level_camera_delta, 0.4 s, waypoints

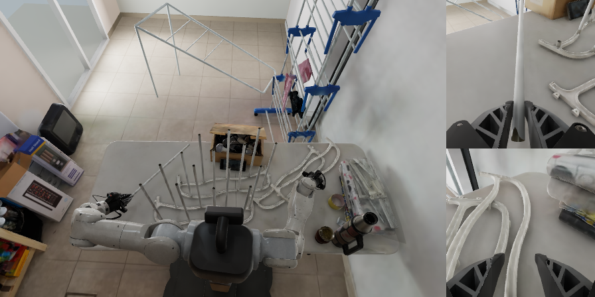R 590 1304 679, 59 55 59, 70 0 -71, 36. L -503 1271 529, 52 59 62, 77 0 -64, 11. Camera 1379, 1 83 56, 100 -1 0

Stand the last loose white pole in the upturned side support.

R500500500500500500499 L502435556513531544489
